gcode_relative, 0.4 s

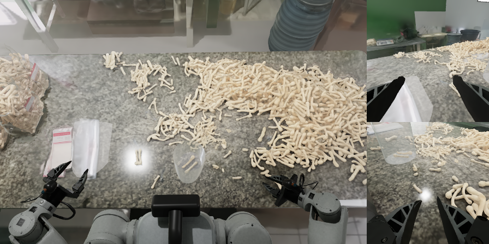R 224 -361 107, 52 61 -60, 77 -64 1, 32. L 257 399 226, 88 -39 -26, -41 -91 -3, 82. Camera -23 -37 1195, 44 2 -90, 0 -100 -2

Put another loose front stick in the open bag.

T1 G91 G1 X-5.0 Y-16.0 Z-8.6 A0.4 B-0.5 C-2.3 S32.7
